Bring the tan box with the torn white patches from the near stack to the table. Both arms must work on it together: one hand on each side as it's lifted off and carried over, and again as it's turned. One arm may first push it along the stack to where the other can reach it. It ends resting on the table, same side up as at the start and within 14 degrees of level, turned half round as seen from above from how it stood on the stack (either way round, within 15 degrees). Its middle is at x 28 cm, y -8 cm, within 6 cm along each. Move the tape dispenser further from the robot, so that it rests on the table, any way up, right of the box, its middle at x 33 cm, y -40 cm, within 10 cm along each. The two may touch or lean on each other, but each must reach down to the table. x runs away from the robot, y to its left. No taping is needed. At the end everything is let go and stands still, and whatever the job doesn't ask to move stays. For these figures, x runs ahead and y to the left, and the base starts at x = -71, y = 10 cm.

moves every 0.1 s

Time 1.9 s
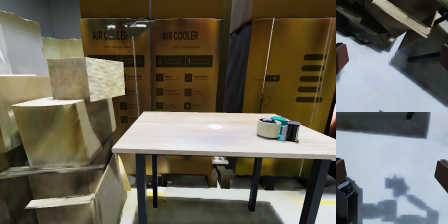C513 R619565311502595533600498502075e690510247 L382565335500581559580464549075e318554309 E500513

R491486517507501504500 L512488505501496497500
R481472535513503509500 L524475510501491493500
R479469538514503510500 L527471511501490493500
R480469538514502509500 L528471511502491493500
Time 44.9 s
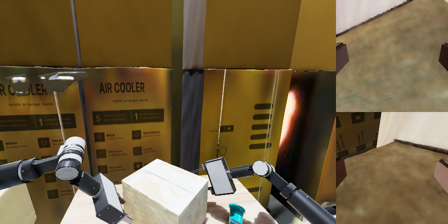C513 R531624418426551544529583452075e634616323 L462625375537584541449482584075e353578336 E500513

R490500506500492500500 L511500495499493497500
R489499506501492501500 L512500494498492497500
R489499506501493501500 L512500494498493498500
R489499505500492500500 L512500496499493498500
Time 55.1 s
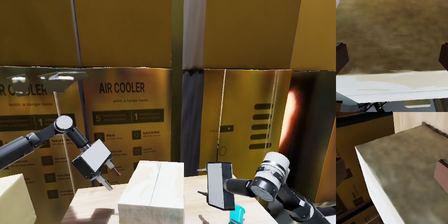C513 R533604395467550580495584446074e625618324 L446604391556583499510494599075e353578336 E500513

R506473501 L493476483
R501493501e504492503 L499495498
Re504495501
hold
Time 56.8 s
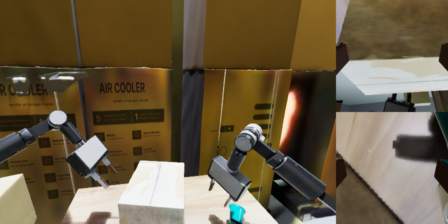C513 R554625392489596525560526425074e627590334 L445600388557582499510494599075e350576335 E500513

R526495485479484492500e500467506
R524488485480484496500e500469504
R521483484482485500500e501471503
R517480486485487502500e502474502
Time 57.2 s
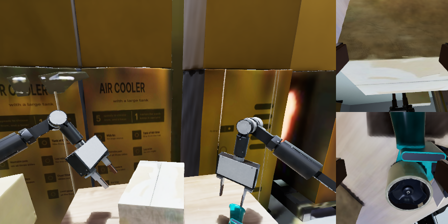C513 R563620384490599492579503438074e627577335 L445600388557582499510494599075e350576335 E500513

R515479489487489503500e501477501
R511480491490492504500e501481500
R507484494493494504500e501487500
R505491497496497503500e501492500
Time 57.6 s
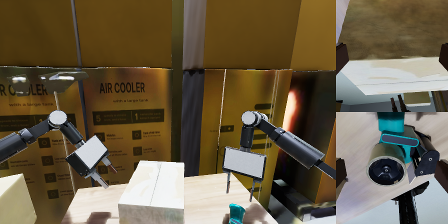C513 R568613380486596477585500448074e627570336 L445600388557582499510494599075e350576335 E500513

R502497499e501497500
hold
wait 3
R500505501
R501511502
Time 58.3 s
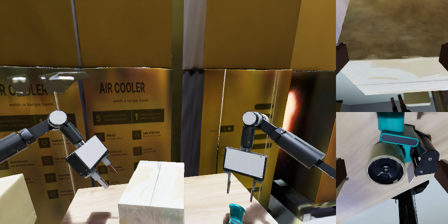C513 R568614380486596477585500448074e627571336 L445600388557582499510494599075e350576335 E500513

R501513502
R501513502
R501513502500499499500
R501514502
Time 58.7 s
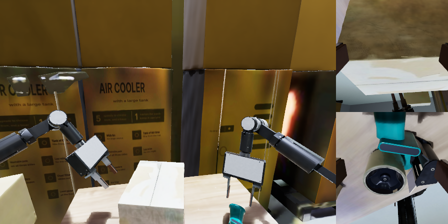C513 R568620381486596477586500448074e628574335 L445600388557582499510494599075e350576335 E500513

R501513502
R501512501
R501513501
R501513502
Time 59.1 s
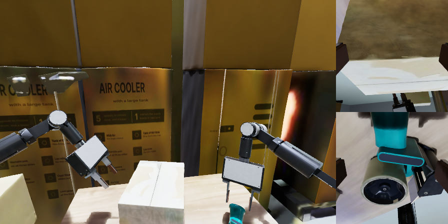C513 R569626382487596477586500448074e628577335 L445600388557582499510494599075e350576335 E500513

R502513502
R502513502
R501513502
R501514502
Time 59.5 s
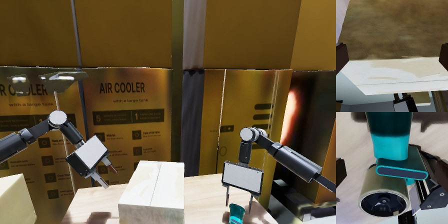C513 R569632383487596477586500448074e628579335 L445600388557582499510494599075e350576335 E500513

R501514502
R501512502
R500512499
R499513497
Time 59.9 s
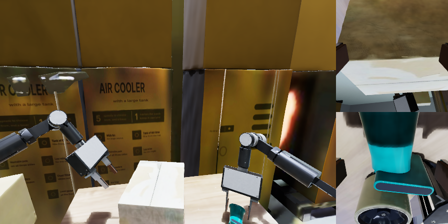C513 R569638383486596477586500449074e628582335 L445600388557582499510494599075e350576335 E500513

R499513498
R499512498
R499510498
R499509498
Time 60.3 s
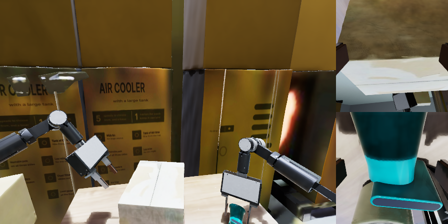C513 R569643382486596477586500449074e629585334 L445600388557582499510494599075e350576335 E500513

R499509498
R499508498
R499507498
R500507499
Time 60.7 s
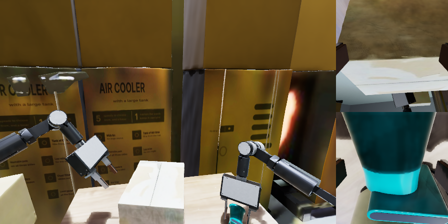C513 R568646382487596477586500449074e629588334 L445600388557582499510494599075e350576335 E500513

R500506499
R499505499
R499505499
R500504499
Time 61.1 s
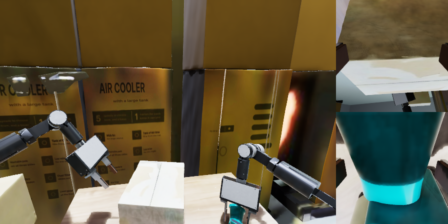C513 R568648381487596477586500449074e629589333 L445600388557582499510494599075e350576335 E500513

R500504498
R499503498
R499502499
R499502499
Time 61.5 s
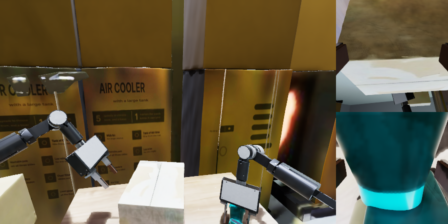C513 R568650381487596477586500449074e630590333 L445600388557582499510494599075e350576335 E500513

R499502498
R499502498
R499502499
R499502499
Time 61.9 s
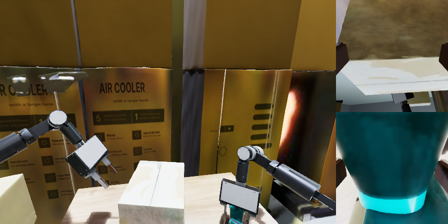C513 R567651380487596477586500449074e630591333 L445600388557582499510494599075e350576335 E500513

R499502499
R500502499
R500502499
R499501498
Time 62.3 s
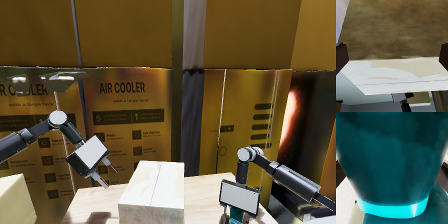C513 R567652380487596477586500449074e630591333 L445600388557582499510494599075e350576335 E500513

R499501498
R500502499
R499502499
hold
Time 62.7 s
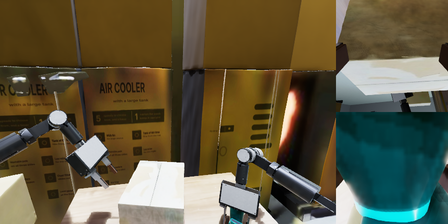C513 R567652379487596477586500449074e630592333 L445600388557582499510494599075e350576335 E500513

R500500499500499500460
R500500500500499500460
R500500500500500500460
R500500500500500500460
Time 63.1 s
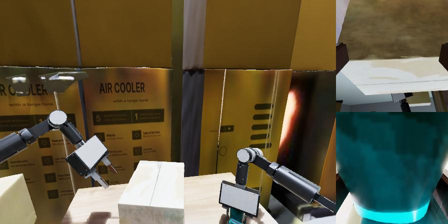C513 R567652379487596477586500449054e630592333 L445600388557582499510494599075e350576335 E500513

R500500500500500500460
hold
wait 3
R500491501
R500481503
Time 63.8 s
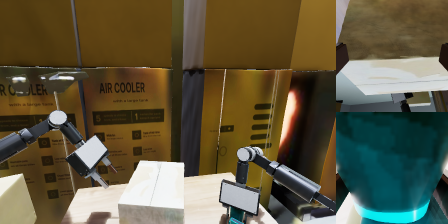C513 R567650379487596477586499449054e629590333 L445600388557582499510494599075e350576335 E500513

R501475517
R503472530
R503470537
R503471541
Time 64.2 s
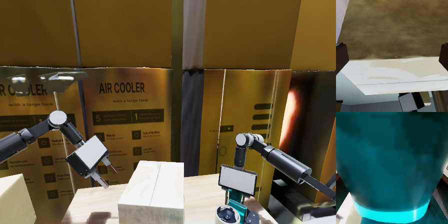C513 R570639393487596477586499449054e619578336 L445600388557582499510494599075e350576335 E500513

R500483522
R498494503
hold
hold
R500500504500507500490
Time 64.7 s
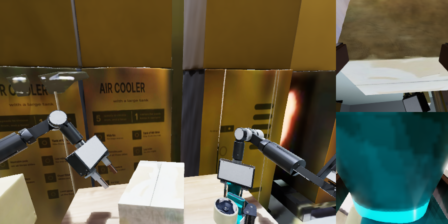C513 R569636397486596477585499447054e613572337 L445600388557582499510494599075e350576335 E500513

R500501508500513500490
R501502509500514500490
R501502509500514500490
R501502509500514500490
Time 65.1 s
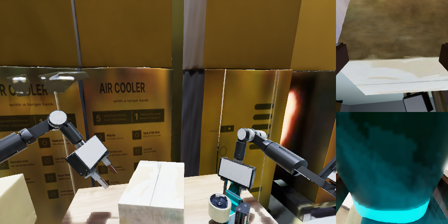C513 R570637401482596481571499430054e614572337 L445600388557582499510494599075e350576335 E500513

R501502510500515500490
R501503509500514501490
R501504509500514501490
R502504509500514500490
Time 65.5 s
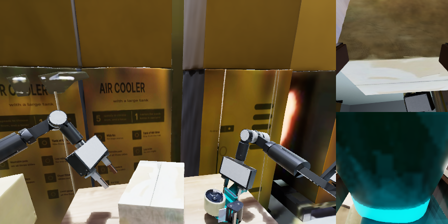C513 R570639405478596486553500415054e616574337 L445600388557582499510494599075e350576335 E500513

R501504509500514500490
R501504509500515500490
R501504509500514500490
R501505510500514500490
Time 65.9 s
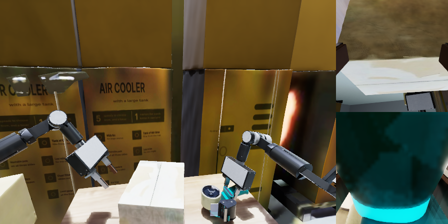C513 R571641410475596491532500405054e617575337 L445600388557582499510494599075e350576335 E500513

R501505510500515500490
R502505509500514500490
R502506509500514500490
R501506509500514501490
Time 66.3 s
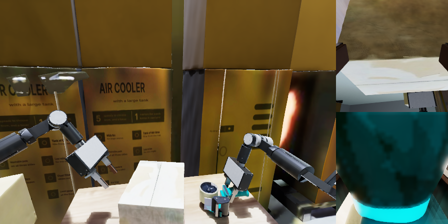C513 R572643414474596497510500400054e619577337 L445600388557582499510494599075e350576335 E500513

R501505509500514501490
R501503505500508500490
R501503504500506500490
R501504506500510500490
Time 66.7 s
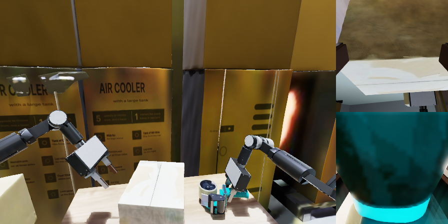C513 R572645417473596502494500400054e620579336 L445600388557582499510494599075e350576335 E500513

R501504506500509500490
R501504506500508500490
R500504505500508500490
R500504504500507500490
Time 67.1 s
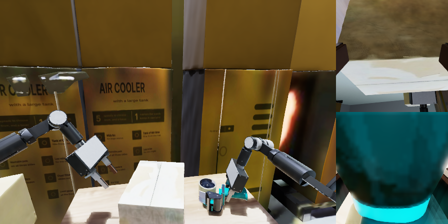C513 R572647419474596505481500402054e620580336 L445600388557582499510494599075e350576335 E500513

R501503504500506500490
R500502502500503500490
R500502502500503500490
R501503503500504500490
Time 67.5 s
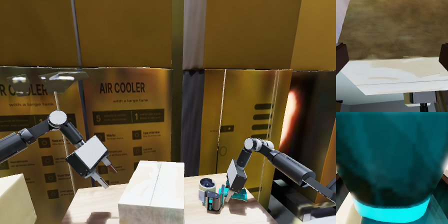C513 R573648421474596507475500403054e620581336 L445600388557582499510494599075e350576335 E500513

R500503502500503500490
R500502502500503500490
R500502502500503500490
R500502501500503500490
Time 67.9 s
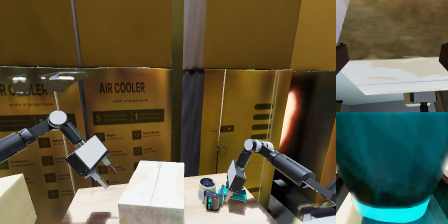C513 R573650421474596508470500405054e620581336 L445600388557582499510494599075e350576335 E500513

R500502501
R500502502500502500490
hold
R500501500
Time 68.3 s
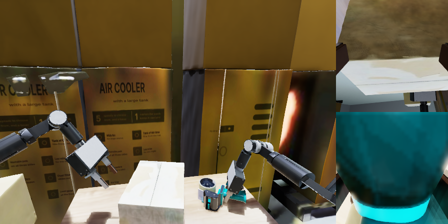C513 R573650422475596509468500405054e620582336 L445600388557582499510494599075e350576335 E500513

R500502500
R500502501
R500502501500501500490
hold
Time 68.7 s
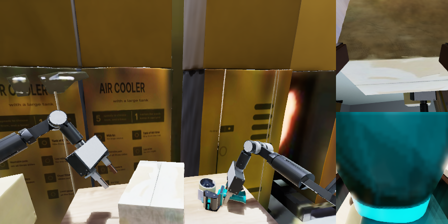C513 R573651422475596509467500406054e620582336 L445600388557582499510494599075e350576335 E500513

R500502500
R500502500
R500502500
hold
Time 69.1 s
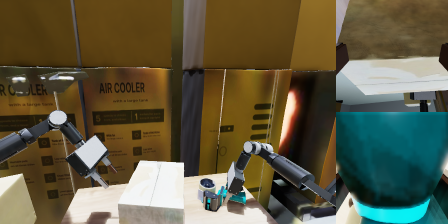C513 R573652422475596509467500406054e620583336 L445600388557582499510494599075e350576335 E500513

hold
hold
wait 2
R500500500500501500522
R500500500500501500522
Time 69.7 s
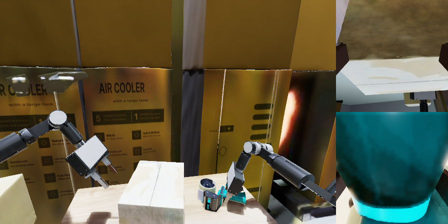C513 R573652422475596509466500406069e620583336 L445600388557582499510494599075e350576335 E500513

R500500500500500500512
hold
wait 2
R505492498
R510485497
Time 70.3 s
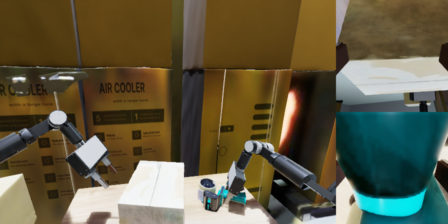C513 R574650421475596509466500406075e622582336 L445600388557582499510494599075e350576335 E500513

R512469497
R511454496
R506448499
R502447501
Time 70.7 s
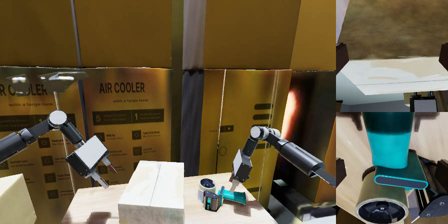C513 R578631420475596509466500406075e626574336 L445600388557582499510494599075e350576335 E500513

R500470501
R500493501
hold
hold
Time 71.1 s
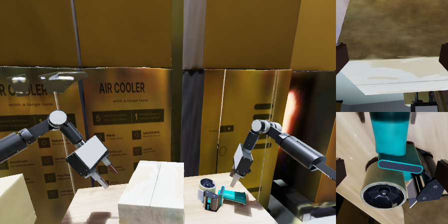C513 R578626420475596509466500406075e625570336 L445600388557582499510494599075e350576335 E500513

hold
hold
hold
hold
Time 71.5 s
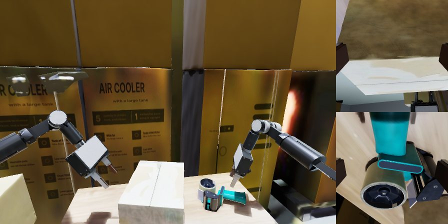C513 R578626420475596509466500406075e625570336 L445600388557582499510494599075e350576335 E500513

hold
hold
hold
hold
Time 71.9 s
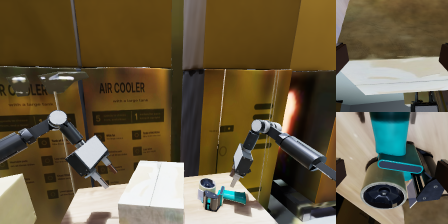C513 R578626420475596509466500406075e625570336 L445600388557582499510494599075e350576335 E500513

hold
hold
hold
hold
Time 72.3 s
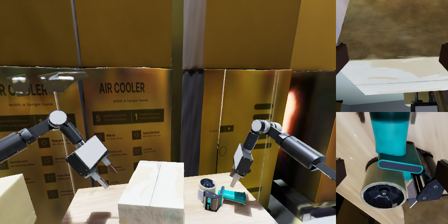C513 R578626420475596509466500406075e625570336 L445600388557582499510494599075e350576335 E500513

done
